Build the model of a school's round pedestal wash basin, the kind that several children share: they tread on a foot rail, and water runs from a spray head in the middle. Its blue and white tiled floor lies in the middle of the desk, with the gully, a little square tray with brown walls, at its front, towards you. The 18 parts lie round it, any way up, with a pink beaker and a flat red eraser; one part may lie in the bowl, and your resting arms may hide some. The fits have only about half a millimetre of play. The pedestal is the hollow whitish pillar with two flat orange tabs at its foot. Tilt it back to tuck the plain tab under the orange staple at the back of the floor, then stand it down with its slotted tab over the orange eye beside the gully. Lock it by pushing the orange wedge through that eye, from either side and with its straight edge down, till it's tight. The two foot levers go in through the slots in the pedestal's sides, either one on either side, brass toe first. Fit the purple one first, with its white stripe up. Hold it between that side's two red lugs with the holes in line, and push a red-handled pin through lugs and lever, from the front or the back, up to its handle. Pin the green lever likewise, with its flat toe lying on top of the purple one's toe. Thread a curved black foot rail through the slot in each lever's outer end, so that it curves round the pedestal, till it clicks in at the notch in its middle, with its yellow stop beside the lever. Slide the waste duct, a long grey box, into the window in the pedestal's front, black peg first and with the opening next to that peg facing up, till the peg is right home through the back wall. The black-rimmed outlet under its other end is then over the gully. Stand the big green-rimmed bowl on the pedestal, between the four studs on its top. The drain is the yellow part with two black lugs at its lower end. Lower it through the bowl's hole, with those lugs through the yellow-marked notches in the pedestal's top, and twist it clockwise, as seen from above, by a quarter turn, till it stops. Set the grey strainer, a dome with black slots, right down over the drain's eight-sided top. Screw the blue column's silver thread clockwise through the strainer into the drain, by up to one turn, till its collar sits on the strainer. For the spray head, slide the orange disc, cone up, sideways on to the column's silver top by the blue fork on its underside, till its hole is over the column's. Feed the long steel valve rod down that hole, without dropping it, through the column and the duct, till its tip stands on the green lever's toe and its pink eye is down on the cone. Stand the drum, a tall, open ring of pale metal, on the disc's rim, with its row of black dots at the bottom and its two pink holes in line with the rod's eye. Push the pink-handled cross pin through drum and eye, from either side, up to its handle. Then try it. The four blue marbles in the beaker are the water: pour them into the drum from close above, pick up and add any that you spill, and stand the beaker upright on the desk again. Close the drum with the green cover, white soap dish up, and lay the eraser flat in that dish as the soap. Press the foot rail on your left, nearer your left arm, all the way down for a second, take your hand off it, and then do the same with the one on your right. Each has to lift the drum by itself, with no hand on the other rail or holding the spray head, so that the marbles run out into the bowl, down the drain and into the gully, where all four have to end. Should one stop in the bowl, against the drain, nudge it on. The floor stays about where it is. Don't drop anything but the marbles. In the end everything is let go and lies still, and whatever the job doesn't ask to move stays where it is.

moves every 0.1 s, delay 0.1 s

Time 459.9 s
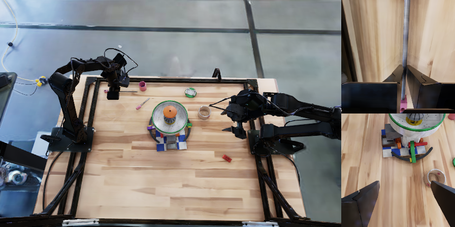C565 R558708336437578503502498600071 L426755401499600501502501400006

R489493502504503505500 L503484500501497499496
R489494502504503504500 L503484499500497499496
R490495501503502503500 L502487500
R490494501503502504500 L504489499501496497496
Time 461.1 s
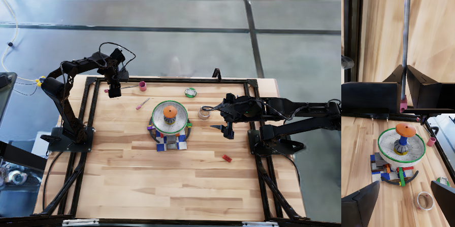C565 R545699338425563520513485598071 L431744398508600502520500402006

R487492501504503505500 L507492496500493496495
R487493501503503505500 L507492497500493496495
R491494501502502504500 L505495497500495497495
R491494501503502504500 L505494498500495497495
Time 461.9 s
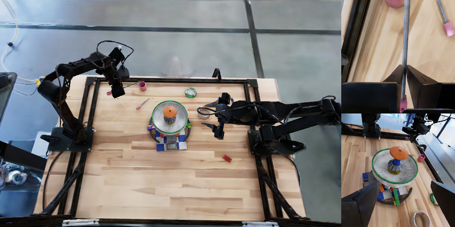C565 R535693339419549531522478595071 L436739395516599502536496407006

R491494501503502504500 L505495497499495498495
R491494501503502504500 L505494497499496498495
R489493501503502505500 L506493497499495497495
R487492501504503506500 L507492497499493496495
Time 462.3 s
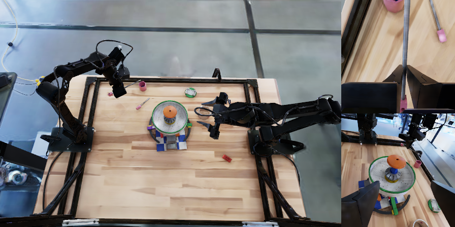C565 R531690339417543535527476593071 L438737394519598501543493410006

R487491501504503506500 L507492496499493496495
R488493501504503505500 L507493496499493496495
R492495501503502503500 L505495497499496497495
R491494501503502503460 L505494498499495497495
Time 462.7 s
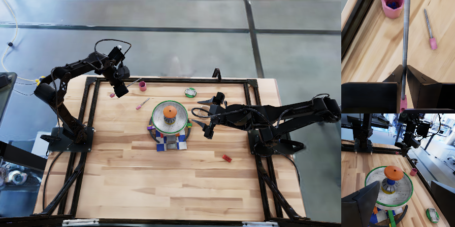C565 R527687339415535540532473591071 L440735392524597501550489414006

R489492501503503505460 L506493497498495497495
R487492502504503506471 L507492496498494496495
R487492502504503505490 L507492496498494496495
R488492501504503505500 L507492497498493496495
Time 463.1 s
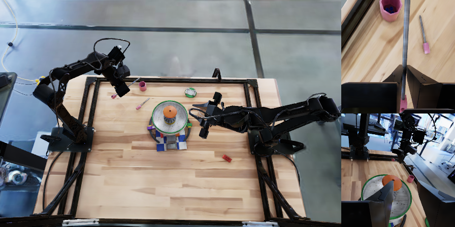C565 R522684340415527544536470588030 L442733391528596500556484418006

R491494500503502504500 L505494497498495497495
R491494501503502504500 L506494497498495497495
R489493501504503504500 L506493497498495496495
R488491502504503505500 L507491496498494496495
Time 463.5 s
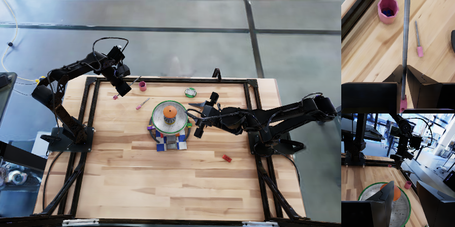C565 R518681340415520549541468585030 L445731389532595499561479424006

R488491501504503505500 L507492496497493496495
R487492501504503505500 L508492496497493496495
R492495501502502503500 L505495498498496497495
R488491502503503506500 L509490495496493495495
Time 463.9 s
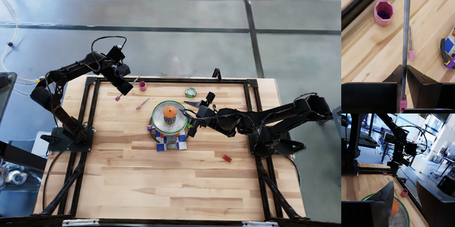C565 R513678341415512552546466582030 L447728388536593498566473430006

R480486502506505509500 L514484491493488493495
R482487502506505508500 L515483491492487493495
R488491500504503505500 L512487492493490494495
R490494501503502504500 L511489494495492494495
